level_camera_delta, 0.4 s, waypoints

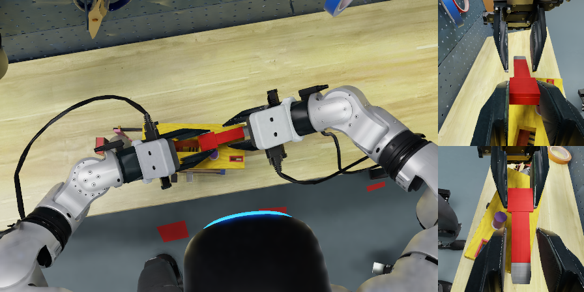R 20 865 163, -86 49 -12, -26 -23 94, 26. L -20 864 151, 92 23 32, 27 23 -93, 24. Camera 1029, 0 99 17, 100 0 0

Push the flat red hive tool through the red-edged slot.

R528489500498506505501 L500499501500500499476
